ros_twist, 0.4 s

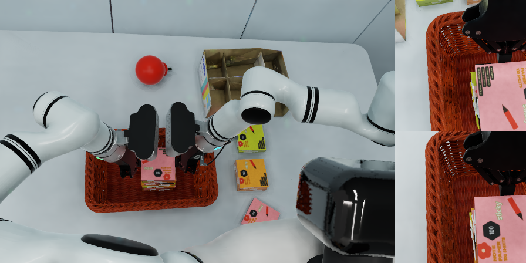R 270 101 116, -2 30 -95, 100 -7 -4, 0. L 271 200 117, 7 -31 -95, -99 7 -10, 0. Camera 3 205 928, 39 -17 -91, -9 -98 15

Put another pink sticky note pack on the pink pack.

right_twist: {linear: {x: 0.003, y: 0.007, z: 0.052}, angular: {x: 0.06, y: -0.01, z: 0.00}}
right_gripper: {position: 0.000}
left_twist: {linear: {x: 0.000, y: -0.005, z: 0.051}, angular: {x: -0.03, y: 0.00, z: 0.00}}
left_gripper: {position: 0.000}
